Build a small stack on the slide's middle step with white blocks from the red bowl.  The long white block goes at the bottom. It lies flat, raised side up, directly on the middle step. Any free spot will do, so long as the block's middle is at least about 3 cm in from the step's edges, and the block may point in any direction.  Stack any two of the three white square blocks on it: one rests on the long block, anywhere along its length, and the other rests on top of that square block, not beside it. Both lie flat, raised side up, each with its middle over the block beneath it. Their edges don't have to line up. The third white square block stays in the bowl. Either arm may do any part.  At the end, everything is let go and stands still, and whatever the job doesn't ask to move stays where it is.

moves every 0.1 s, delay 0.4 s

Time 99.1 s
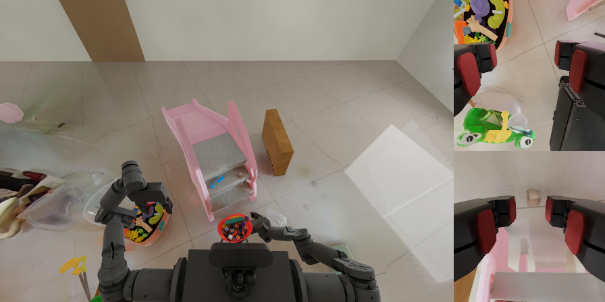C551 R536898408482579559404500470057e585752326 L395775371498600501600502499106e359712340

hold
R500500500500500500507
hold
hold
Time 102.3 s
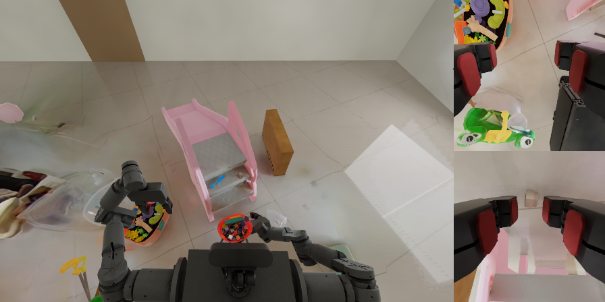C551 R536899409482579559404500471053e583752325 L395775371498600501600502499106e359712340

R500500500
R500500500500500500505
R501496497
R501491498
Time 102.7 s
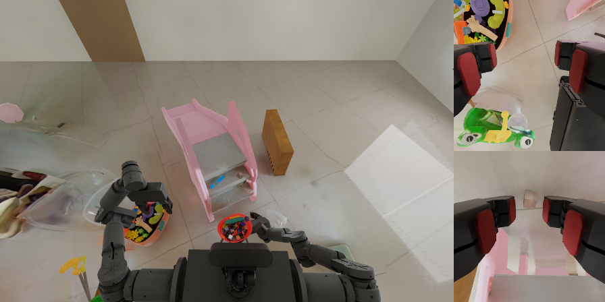C551 R535900409482579559404500471059e582753324 L395775371498600501600502499106e359712340

R500494499500500500505e510497507
R501498501500500500507
hold
hold
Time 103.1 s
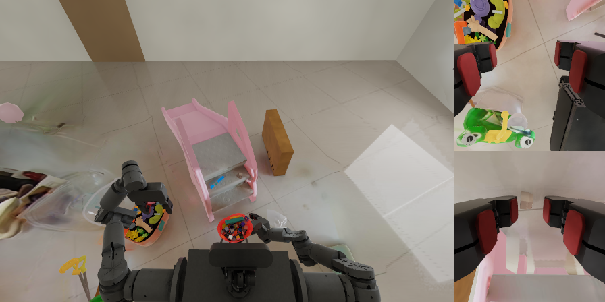C551 R534899407481579559404499471054e583753325 L395775371498600501600502499106e359712340

R501500500500500500508
hold
hold
R500500500500500500511
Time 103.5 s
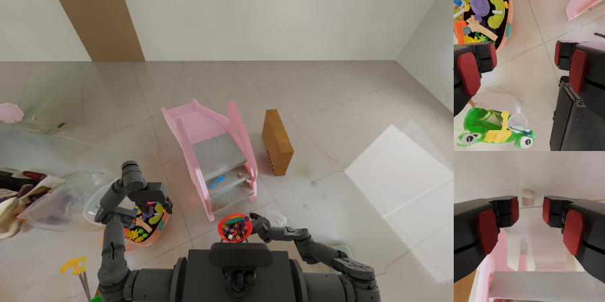C551 R535898407482579559404500471058e586752327 L395775371498600501600502499106e359712340

hold
hold
R500500500500500500510
hold
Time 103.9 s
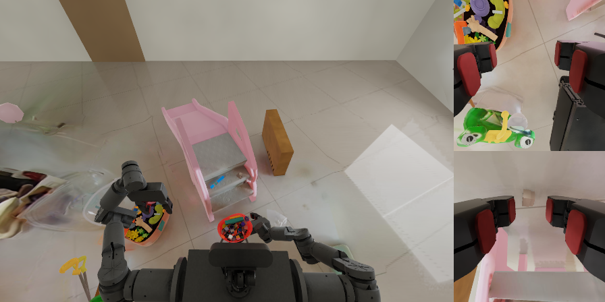C551 R535898407482579559404499471062e586752327 L395775371498600501600502499106e359712340

hold
R500500500500500500509
hold
hold
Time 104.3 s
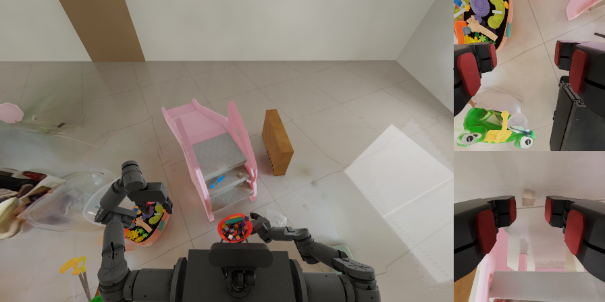C551 R535898407482579559404500471054e586752327 L395775371498600501600502499106e359712340

R500500500500500500508
hold
hold
R500500500500500500508
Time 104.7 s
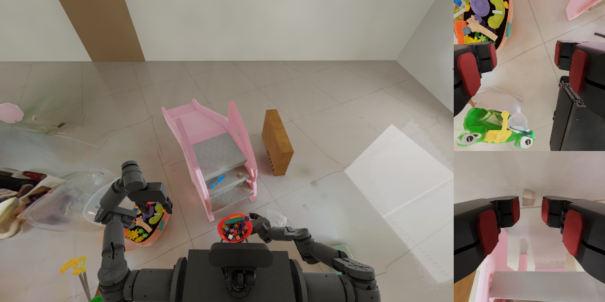C551 R535898407482579559404500471056e586752327 L395775371498600501600502499106e359712340

hold
hold
R500500500500500500507
hold
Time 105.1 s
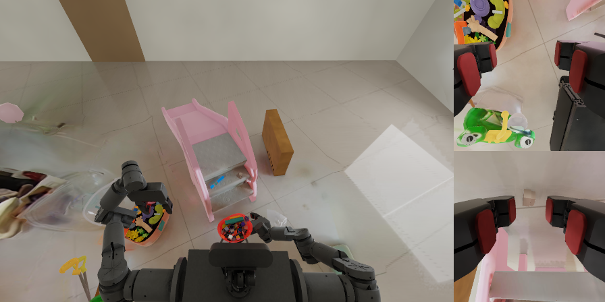C551 R535898407482579559404500471063e586752327 L395775371498600501600502499106e359712340

hold
R500500500500500500507
R500500500500500500506
hold
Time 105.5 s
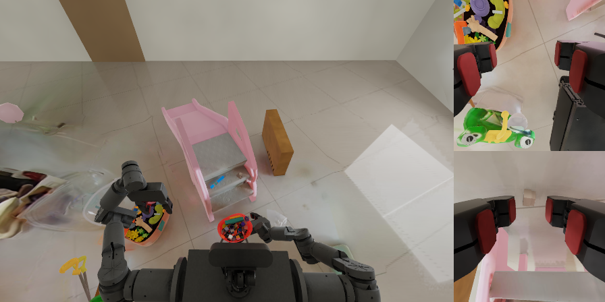C551 R535898407482579559404500471056e586752327 L395775371498600501600502499106e359712340

R500500500500500500506
R500500500500500500506
hold
hold
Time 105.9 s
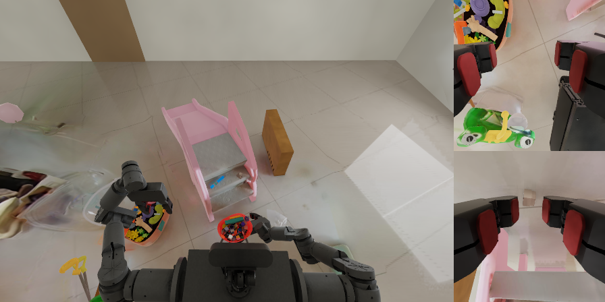C551 R535898407482579559404500471055e586752327 L395775371498600501600502499106e359712340

R500500500500500500507
hold
R500500500500500500505
R500500500500500500507
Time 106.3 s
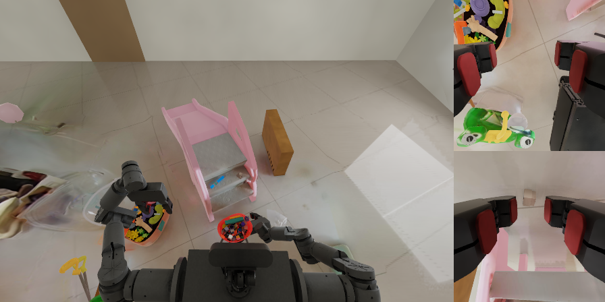C551 R535898407482579559404500471057e586752327 L395775371498600501600502499106e359712340

hold
hold
R500500500500500500507
hold
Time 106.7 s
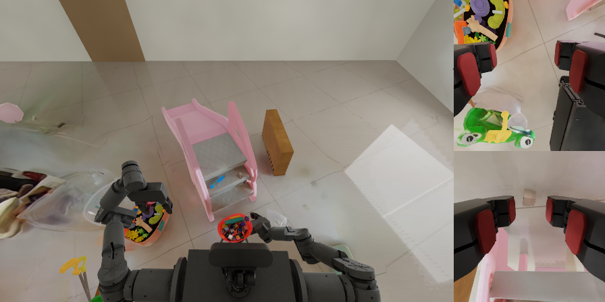C551 R535898407482579559404500471064e586752327 L395775371498600501600502499106e359712340

R500500500500500500505
R500500500500500500507
hold
hold
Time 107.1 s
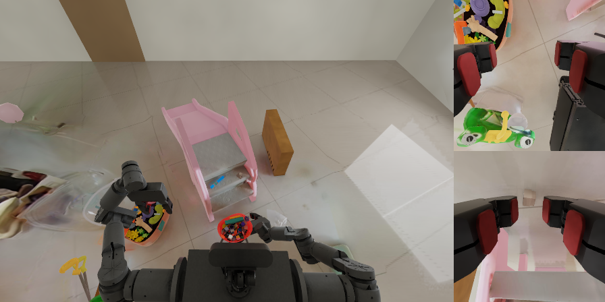C551 R535898407482579559404500471055e586752327 L395775371498600501600502499106e359712340

R500501500500500500508
hold
hold
R500500500500500500509
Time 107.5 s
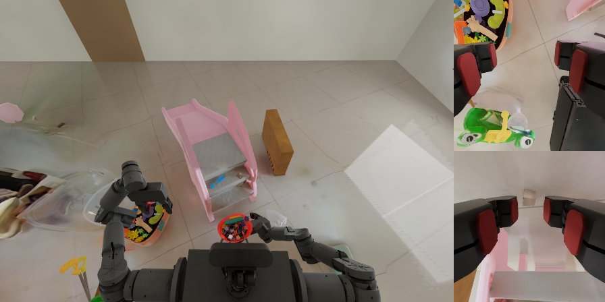C551 R535898407482579559404500471059e586752327 L395775371498600501600502499106e359712340

hold
hold
R500500500500500500509
hold
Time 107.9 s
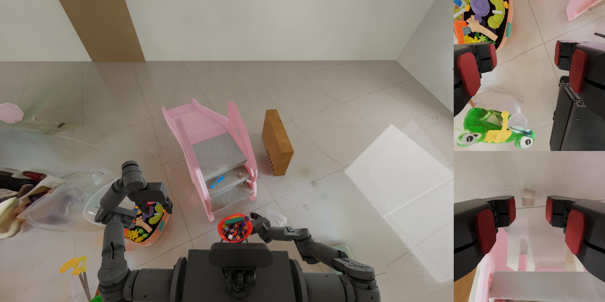C551 R535898407482579559404500470060e586752327 L395775371498600501600502499106e359712340

hold
R500500500500500500511
hold
hold
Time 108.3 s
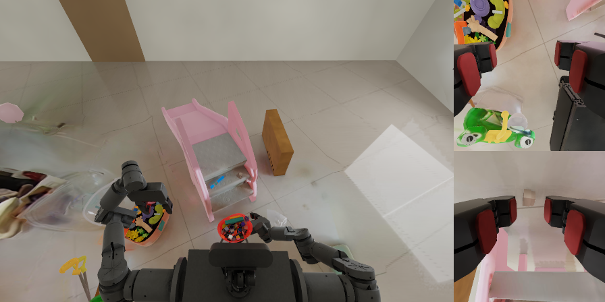C551 R535898407482579559404500470054e586752327 L395775371498600501600502499106e359712340

R500500500500500500507
hold
hold
R500500500500500500508
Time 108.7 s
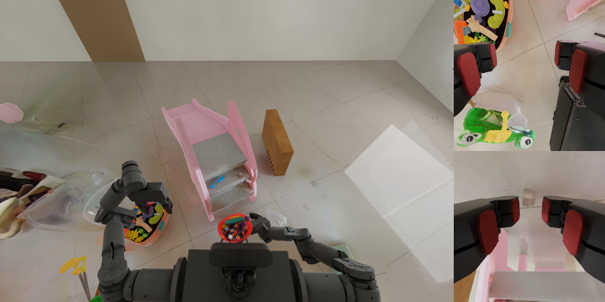C551 R535898407482579559404500470056e586752327 L395775371498600501600502499106e359712340

R500500500500500500505
hold
R500500500500500500507
R500500500500500500505
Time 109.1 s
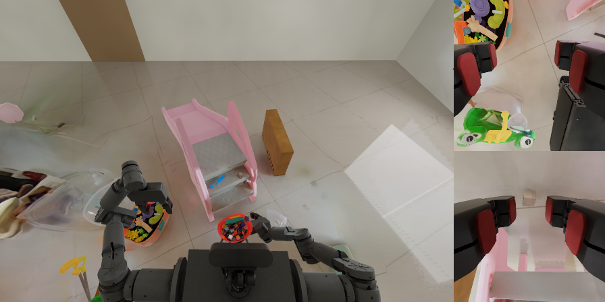C551 R535898407482579559404500471062e586752327 L395775371498600501600502499106e359712340

hold
R500499500500500500507
hold
hold
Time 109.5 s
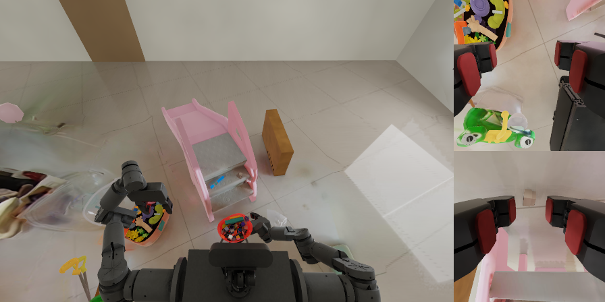C551 R535898407482579559404500471056e586752327 L395775371498600501600502499106e359712340

R499500500500500500507
R500500500500500500506
hold
R500500500500500500506
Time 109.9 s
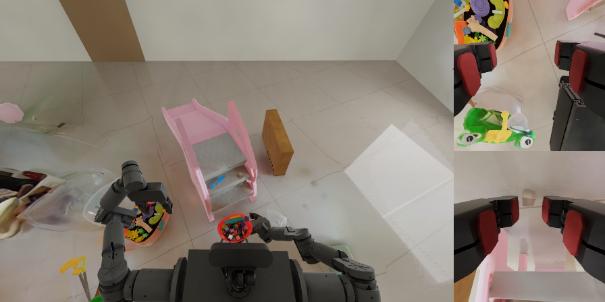C551 R535898407482579559404500471056e586752327 L395775371498600501600502499106e359712340

hold
hold
R501500500500500500505
R501500500500500500507
